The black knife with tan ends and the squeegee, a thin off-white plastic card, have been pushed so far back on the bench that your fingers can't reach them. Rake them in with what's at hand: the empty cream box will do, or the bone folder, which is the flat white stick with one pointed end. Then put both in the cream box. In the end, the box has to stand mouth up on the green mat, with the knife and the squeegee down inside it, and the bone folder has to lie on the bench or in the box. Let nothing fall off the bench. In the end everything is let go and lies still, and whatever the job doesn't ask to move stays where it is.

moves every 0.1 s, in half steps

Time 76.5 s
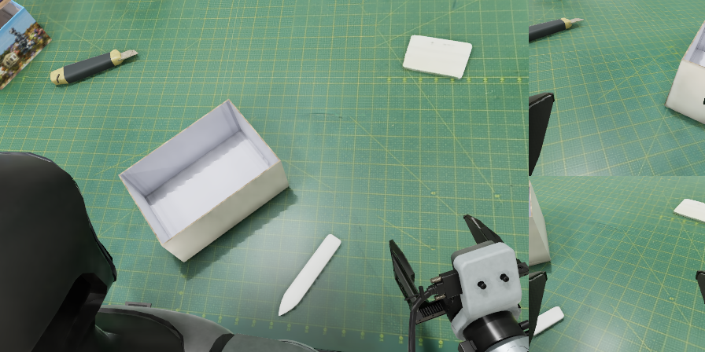C564 R526633292470528591595507529082e508632220 L389634302544525586590494457082e399643238

L509502509498504500500
L518504518496510502500
L543508538492520503489
L563514556487530505489e458486524
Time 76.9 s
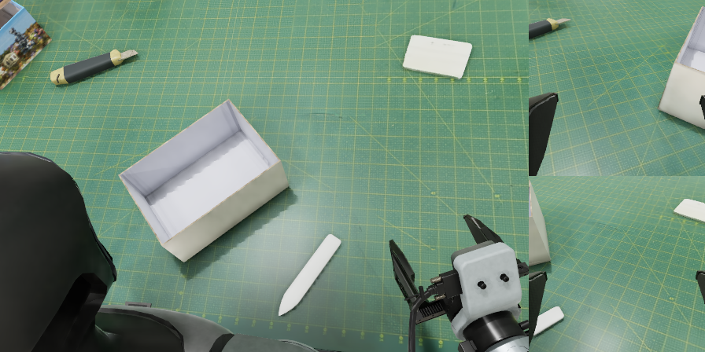C564 R526633292470528591595507529082e508632220 L392634305548526584587493452077e398643240

L592518573481538510482e445482549
L613522579479542512487
L624522576478540516481
L622526568478536520487
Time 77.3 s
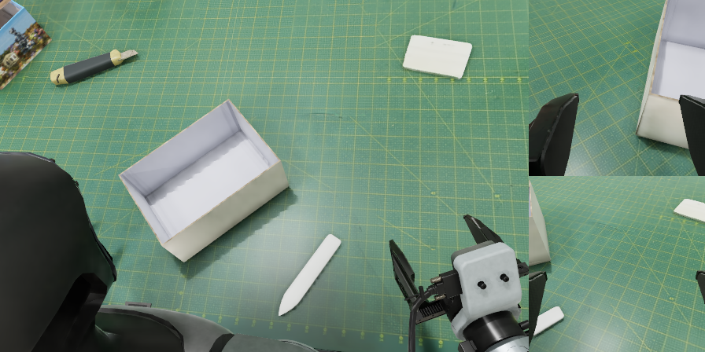C564 R526633292470528591595507529082e508632220 L411636321565540565572495431051e388639255

L613528557480532522482
L604528550484528525487
L581540538486520521493
L566548530490516517500
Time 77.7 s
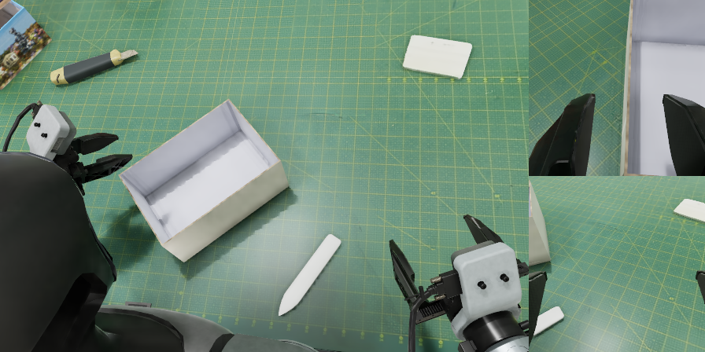C564 R526633292470528591595507529082e508632220 L429641329569553550560497420036e388636273

L537544517493508511500
L519526512499504506500
L503510506
L499498506
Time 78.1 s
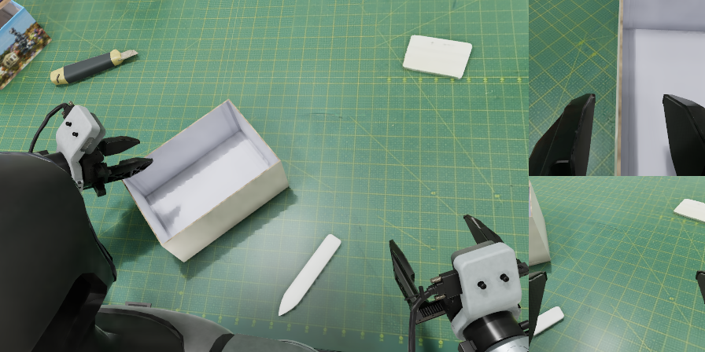C564 R526633292470528591595507529082e508632220 L433646330568557546558497418036e389637274

L497494506
L497494506
L499494506
L499494506
L497494506
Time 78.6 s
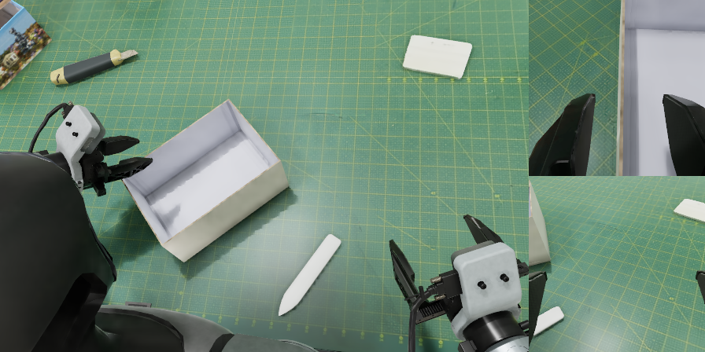C564 R526633292470528591595507529082e508632220 L432646331568557547558498419036e389637274

L500494504
L500496504
L500496502
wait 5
L500506500
L500512500
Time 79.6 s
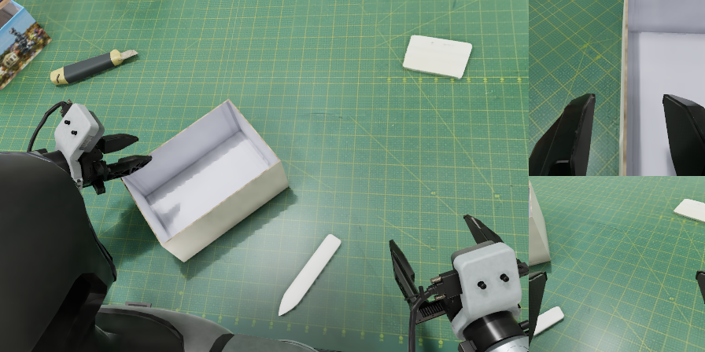C564 R526633292470528591595507529082e508632220 L432645331568556548558499419036e389637274

L500526500500500500492
L498542498498500500492
L498544498498500500491
L498540498500500500494
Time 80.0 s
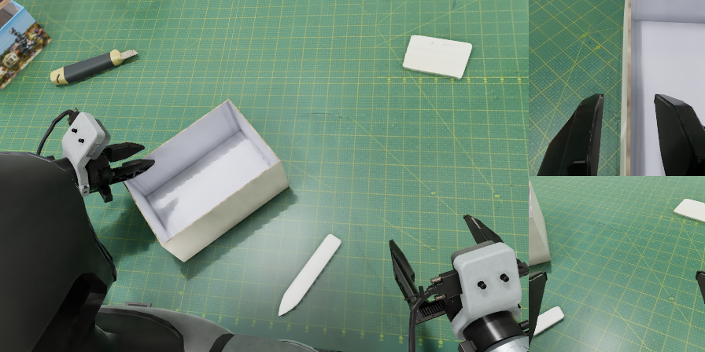C564 R526633292470528591595507529082e508632220 L432651331568556548559498419026e390639271

L500528498500500500495
L500520498
L502512498500500502476
L502510496498500502477
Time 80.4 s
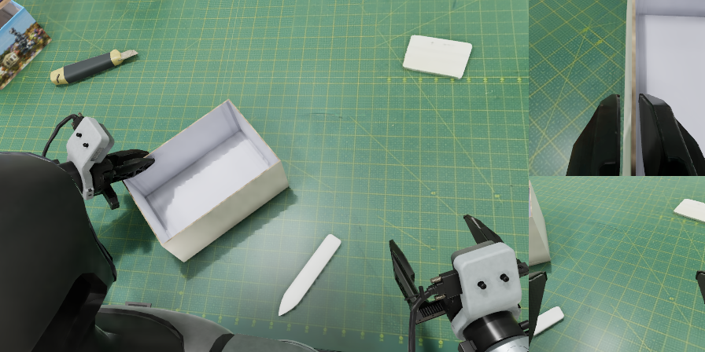C564 R526633292470528591595507529082e508632220 L432653331567556548559499419006e390639270

L502508496498502500490
L500508496
L500508496
L500508496
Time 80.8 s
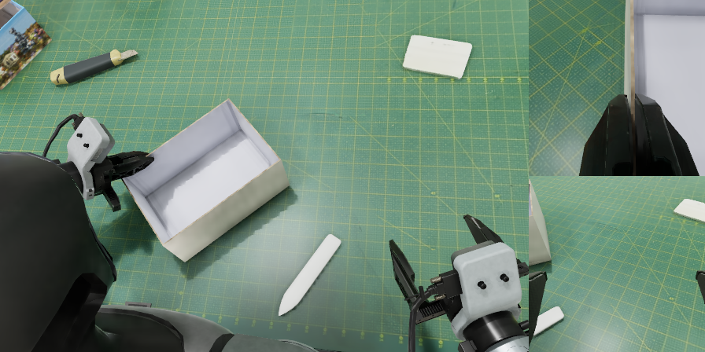C564 R526633292470528591595507529082e508632220 L432653331568555548558499419002e390639270

L500498496
L500490498500500502499
L498466502504500504499
L497442508510502505499
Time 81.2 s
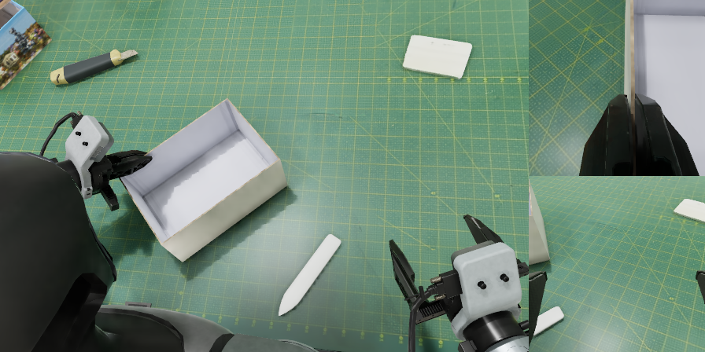C564 R526633292470528591595507529082e508632220 L431653331566557548559500419002e390639270

L493406528531508515499
L492384541550512525499
L485376559568514542499
L483380571577516553499
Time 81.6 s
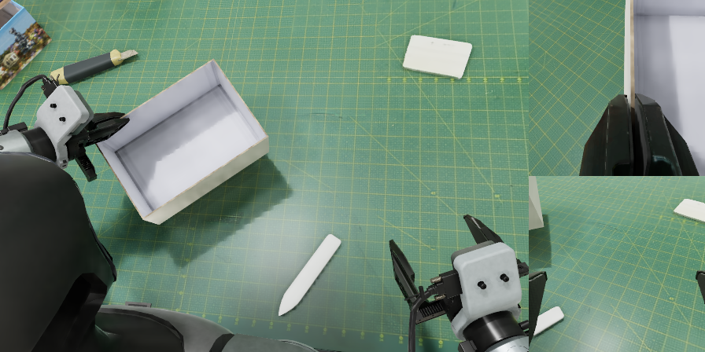C564 R526633292470528591595507529082e508632220 L429632340560552561550536421002e385630279

L481396579584516566499
L478412582586514572499
L475430580585510580499
L473440580584508586499
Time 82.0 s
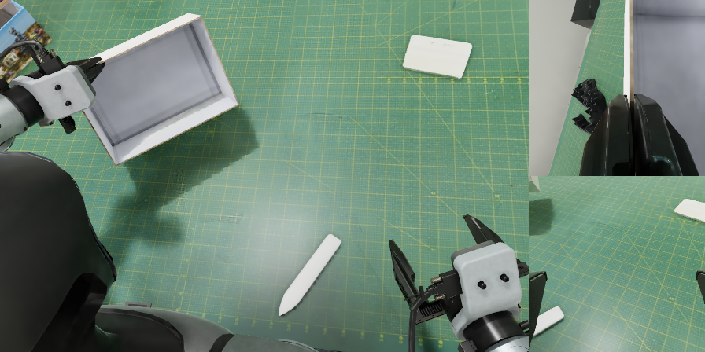C564 R526633292470528591595507529082e508632220 L425618354545540580517584449002e382620283

L471456576582504594499
L471466574577502598499
L469476569569496601499
L467478569565492602499
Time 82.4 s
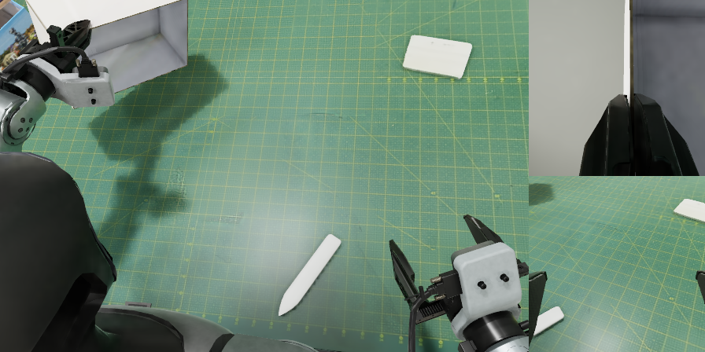C564 R526633292470528591595507529082e508632220 L421614366528523593463592489002e382615286

L464490567554486607499
L462496567548482611499
L458520568530478613499
L451538570516474612499
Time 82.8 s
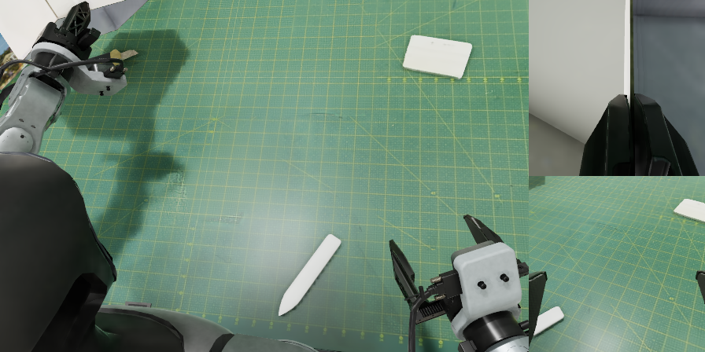C564 R526633292470528591595507529082e508632220 L416617377510512599414551502002e387614292

L450556566501474600499
L446572559490474589499
L456570542486478561499
L459554528492482539499
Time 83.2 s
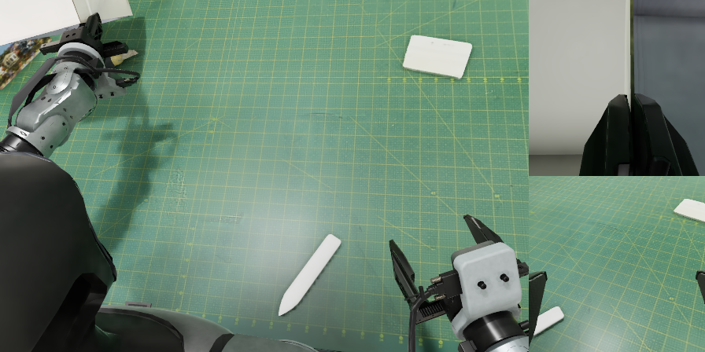C564 R526633292470528591595507529082e508632220 L410632386491520598401506490002e395615298

L474526516498490520499
L485504511503496510499
L487488507506496503499
L493482507506498501499
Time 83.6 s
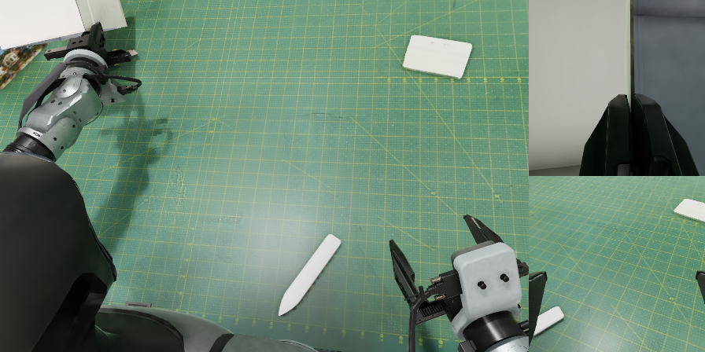C564 R526633292470528591595507529082e508632220 L408636387488521597401500488002e398617299

L495482506506498501499
L495482506506498501499
L495480506506498501499
L495480506506498499499
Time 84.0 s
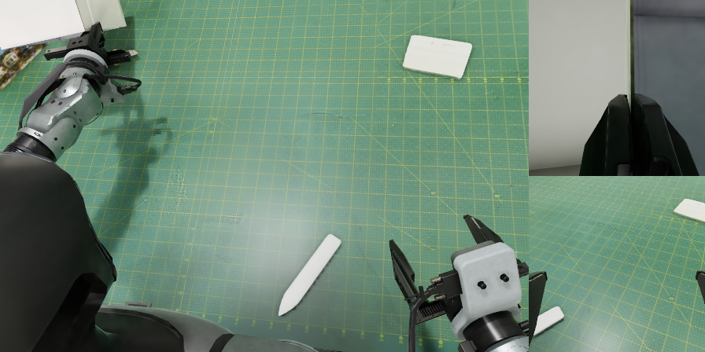C564 R526633292470528591595507529082e508632220 L408636387488521597401499488002e398617299

L495482506
L498484504
L500486504
L502492502
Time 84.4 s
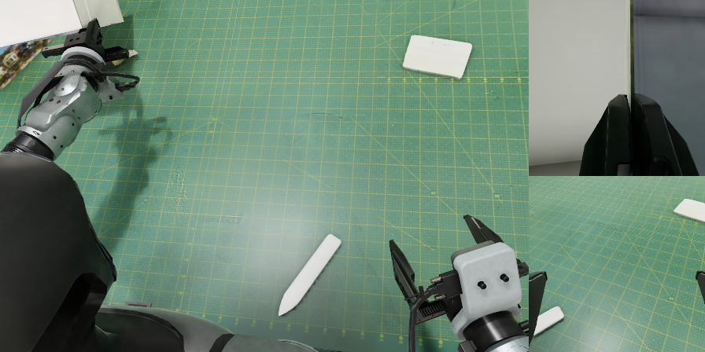C564 R526633292470528591595507529082e508632220 L408635388487519597401500487002e398617299

L500496500
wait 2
L500506498
L500510498
L500524496
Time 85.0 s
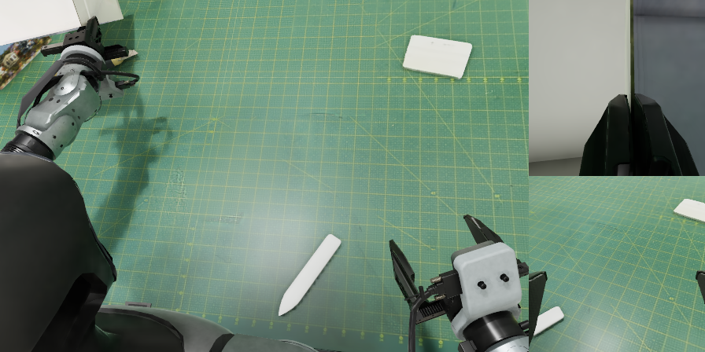C564 R526633292470528591595507529082e508632220 L408634388487518598401500487002e398617299

L501538492
L501544492
L497542492
L501540488
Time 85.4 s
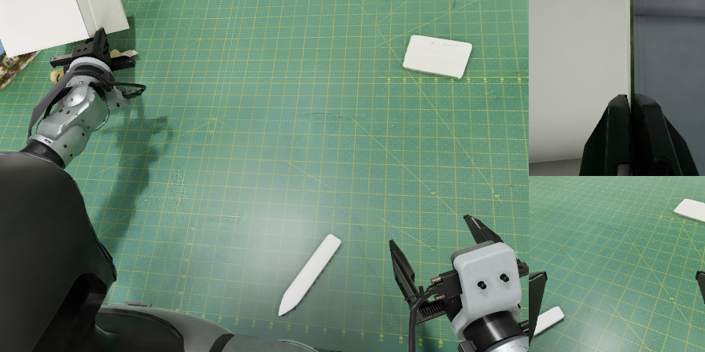C564 R526633292470528591595507529082e508632220 L408640386487518598401501487002e399620298

L500538482e494506495
L503528464498502502499e473496485
L505524450494504499499
L508516432494512497499
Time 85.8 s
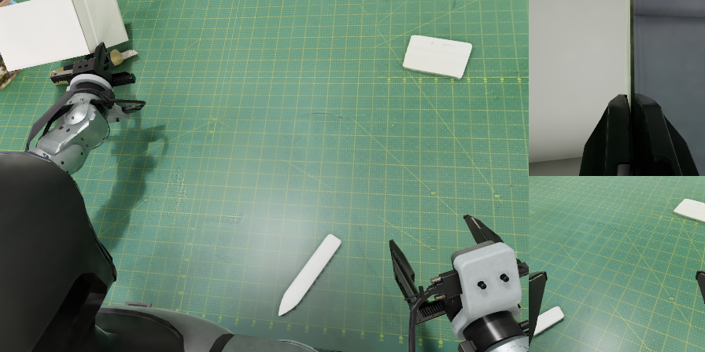C564 R526633292470528591595507529082e508632220 L407643381488518598401499488002e394619295

L503514420494518497499
L498510411494526497499
L504506410494536497499
L490504411496538498499
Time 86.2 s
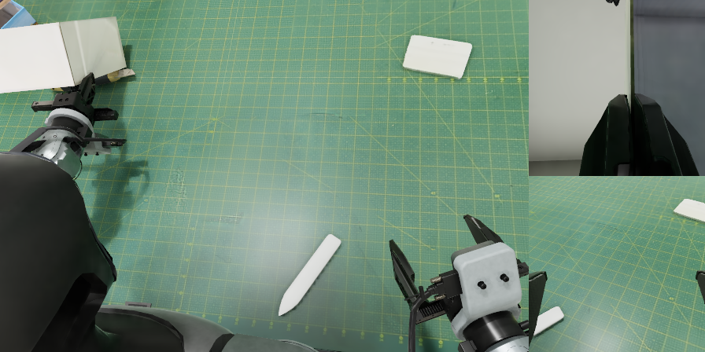C564 R526633292470528591595507529082e508632220 L404644368500520598400499500002e383615287

L484502412496538498499
L478502414496538498499
L470504413496538498499
L463504418496536496499
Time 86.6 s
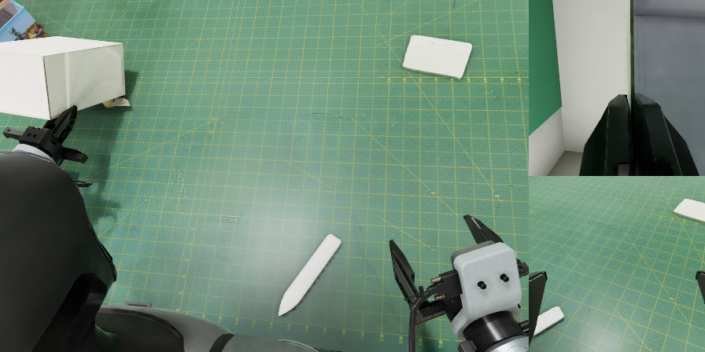C564 R526633292470528591595507529082e508632220 L400643351526521594404499527002e375606275

L455504422494534497499
L447504425494532497499
L436506428494528499499
L432506433496526500499
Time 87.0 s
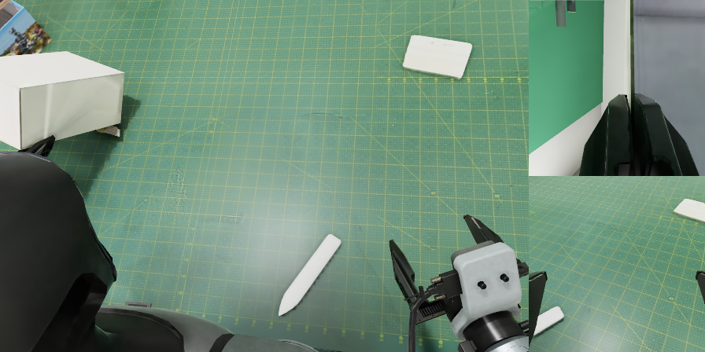C564 R526633292470528591595507529082e508632220 L394642338548522585412502548002e374600270

L428506435496524502499
L425506439496518504499
L427504443495514506499
L443484461494506503499
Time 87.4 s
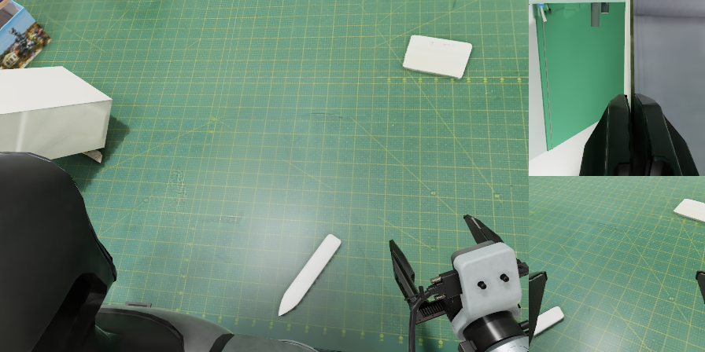C564 R526633292470528591595507529082e508632220 L385641329560522577421502561002e374600268

L458468474
L486438495492490483499
L509422509489482465499
L536418523484476432499
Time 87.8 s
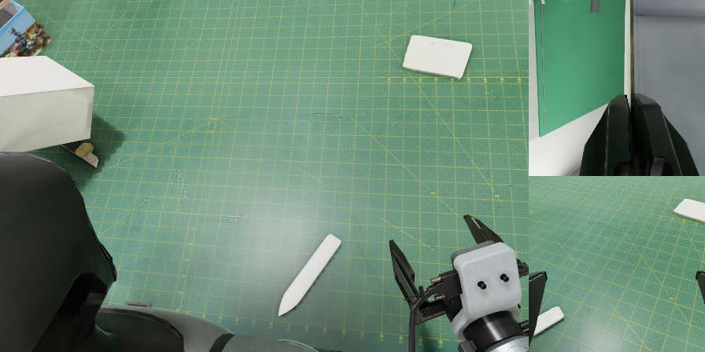C564 R526633292470528591595507529082e508632220 L384629329560516578420512559002e375592267

L549422533480472410499
L561444536472474391499
L565454536466476384499
L567470534457484382499e503494506
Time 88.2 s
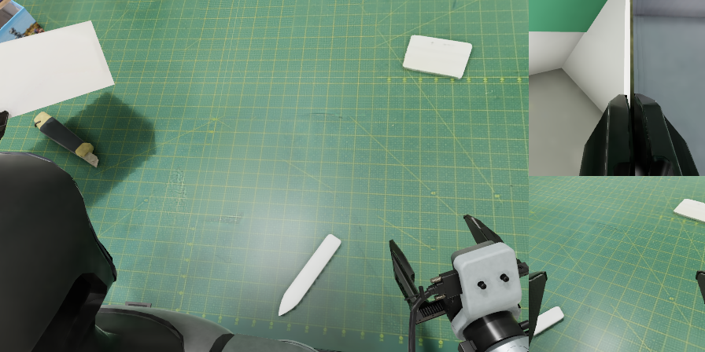C564 R526633292470528591595507529082e508632220 L396616336552492585438565544002e376587265

L567478532453490383499e501500508
L567486530446496387499
L570488527444498386499
L566502520438500390499
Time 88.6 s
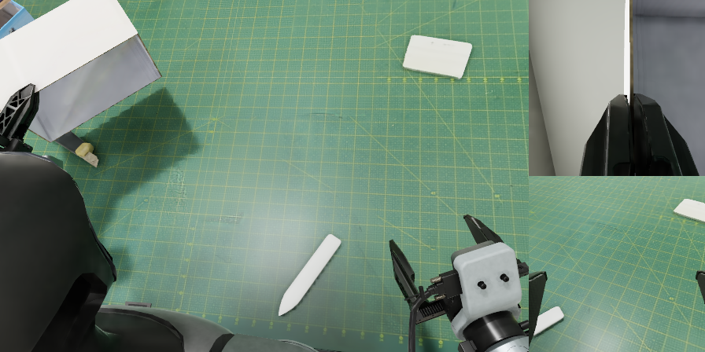C564 R526633292470528591595507529082e508632220 L408613341542488590493598517002e376588267

L565510516434498393499
L563516514433496399499
L563520512433494401499
L562528508432488407499
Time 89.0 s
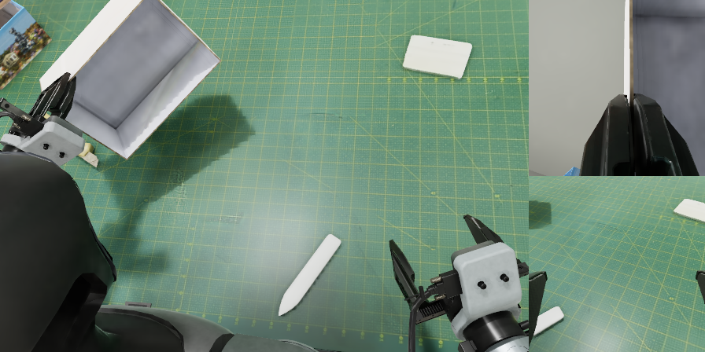C564 R526633292470528591595507529082e508632220 L420614344536499593549585482002e375595271

L560536506432482411499
R495502510498502500500 L564548502433476420499
R488504519496502500500 L564558500432470427499
R472508544490504499493e519498512 L564570498435464442499e560596590
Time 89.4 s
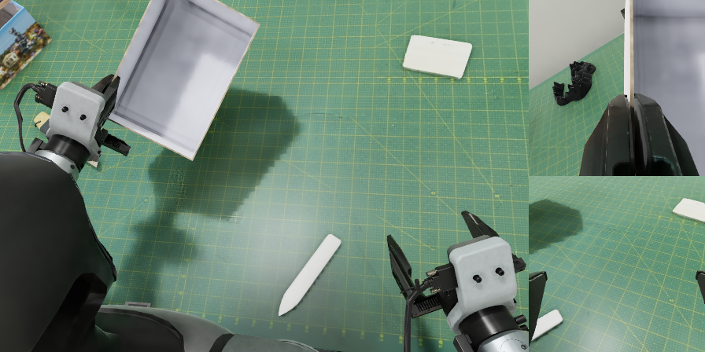C564 R525633293471528591596507528082e508632220 L432619345529516594582547467002e378605281

R460510561486506499493e530502527 L559576495438460452499e579592584
R447512575484506499489 L551582497445456463499
R441518579484508501492 L549582496449456467499
R439522577484510499488 L547592494454458472499
